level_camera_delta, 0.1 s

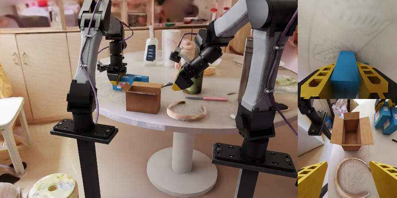R 103 305 834, -70 71 10, 21 6 98, 92. L -151 392 1083, 0 100 -7, 36 7 93, 33. Camera 430, 0 41 91, 100 0 0

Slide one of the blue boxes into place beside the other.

R504487505505502498501 L497472495508499500467
